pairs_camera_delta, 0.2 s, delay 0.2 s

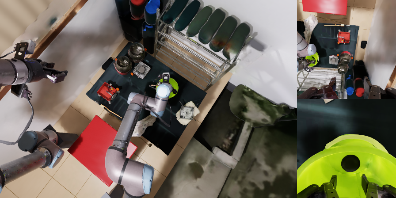R 140 -86 1297, 20 -14 97, -87 -47 11, 53. L -359 -118 732, 24 -20 95, -85 -51 11, 60. Camera 1299, 0 -22 -98

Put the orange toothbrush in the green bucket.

R: position x=-7 y=+5 z=-33 rotation rx=-0.3 ry=+0.0 rz=+0.0 grip=-2 | L: position x=+0 y=+0 z=+0 grip=+1
